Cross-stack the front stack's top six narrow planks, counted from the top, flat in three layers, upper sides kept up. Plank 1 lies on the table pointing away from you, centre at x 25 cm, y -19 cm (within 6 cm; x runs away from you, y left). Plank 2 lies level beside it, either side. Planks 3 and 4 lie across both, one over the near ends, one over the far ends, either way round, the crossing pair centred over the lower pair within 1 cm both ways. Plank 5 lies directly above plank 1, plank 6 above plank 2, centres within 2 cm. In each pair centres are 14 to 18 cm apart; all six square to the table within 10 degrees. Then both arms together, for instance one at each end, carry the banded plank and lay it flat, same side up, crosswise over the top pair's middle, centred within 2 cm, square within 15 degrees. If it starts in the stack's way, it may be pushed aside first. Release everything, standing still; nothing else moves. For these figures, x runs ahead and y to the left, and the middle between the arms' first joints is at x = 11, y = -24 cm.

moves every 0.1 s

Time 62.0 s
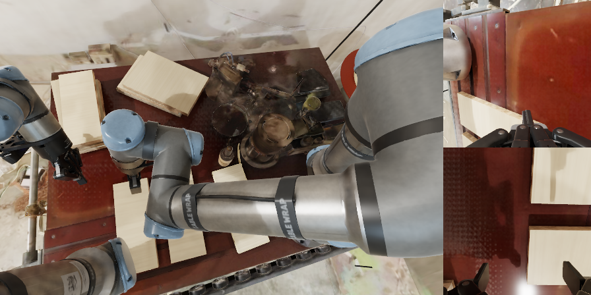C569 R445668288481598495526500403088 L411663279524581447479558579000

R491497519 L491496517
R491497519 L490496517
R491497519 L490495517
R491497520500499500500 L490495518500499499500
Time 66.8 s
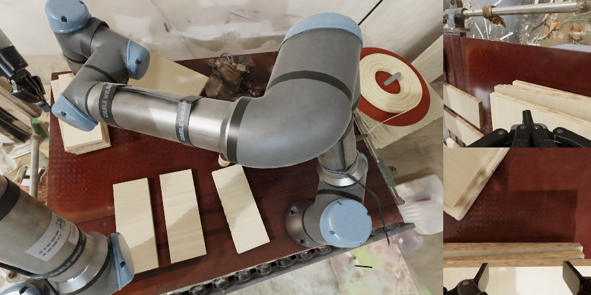C569 R415657342482598495530501405088 L380652331532581451476557578000

R496501510 L495500509
R496501510 L496500508
R497501509 L496500507500499499500
R497502508 L497500506
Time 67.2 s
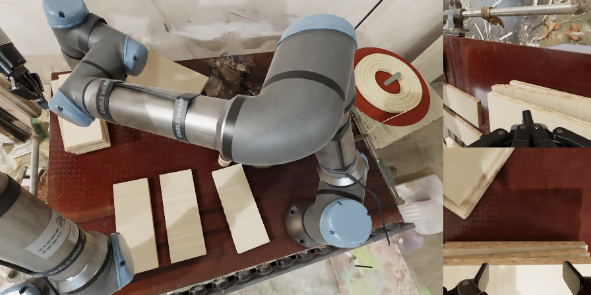C569 R414657344482598495530501405088 L379652334533581451476557578000

R498502507 L497500506
R498502507 L498500505
R498502506 L498501505
R499502506 L498501504
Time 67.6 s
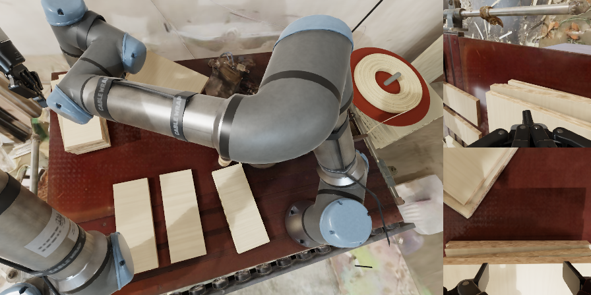C569 R413657346482598495530501405088 L378651335533581451475557578000

R499502505 L498501504
R499502505 L498501504
R499502505 L498500504
R499502505 L499500504
